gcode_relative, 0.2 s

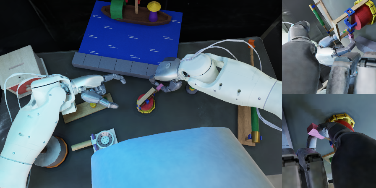R 476 -65 61, -7 11 -99, -79 -61 -1, 10, tips -37 -87 193, -36 -103 193, -20 -77 98, -1 -80 91, 17 -86 81. L 426 103 134, -42 -72 -56, 91 -29 -30, 93, tips -63 48 198, -64 156 196, -20 75 101, 1 78 94, 18 84 83. Camera 173 44 791, 36 -4 -93, -11 -99 0

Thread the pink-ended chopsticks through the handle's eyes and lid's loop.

T1 G91 G1 X-1.7 Y2.1 Z0.7 A0.0 B0.0 C0.0 S0.0
T2 G91 G1 X0.0 Y0.0 Z0.0 A0.0 B0.0 C0.0 S94.6
